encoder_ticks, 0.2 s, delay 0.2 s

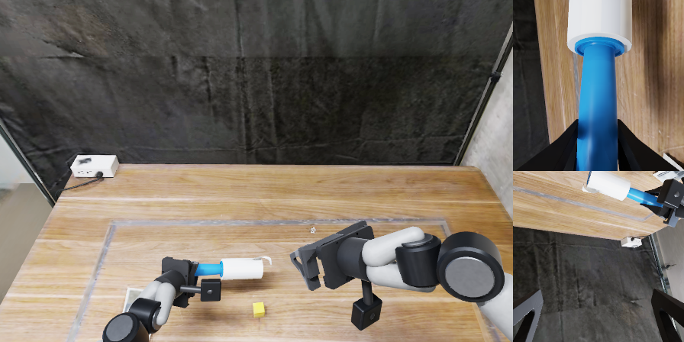R joints 33 98 95 -141 -19 -57 -31, 356 -132 378, 60 43 -67, -49 87 12, 89. L joints 5 61 -22 -144 -42 29 -36, 462 120 131, 71 -32 -63, -65 6 -76, 29. Camera 12 -22 903, 71 -1 -70, -2 -100 0
2419,3161,3130,444,1832,1395,1690,89,2107,2746,1793,404,1573,2379,1636,29

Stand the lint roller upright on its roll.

2520,3309,3180,513,1717,1381,1830,89,2054,2850,1768,357,1497,2273,1649,15
